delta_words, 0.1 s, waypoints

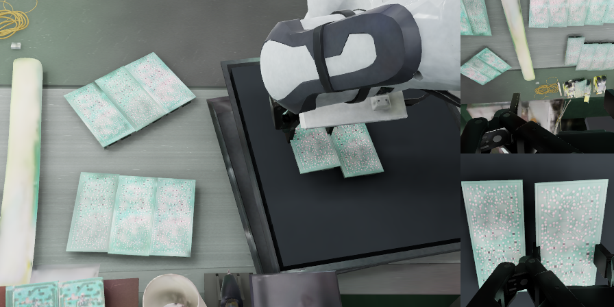R 166 730 547, 0 100 0, -98 0 -20, 57. L -357 441 340, -2 87 50, -100 -1 -3, 88. Camera 852, 5 82 57, 100 -6 0

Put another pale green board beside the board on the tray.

R down 16 ccw 1 close 41
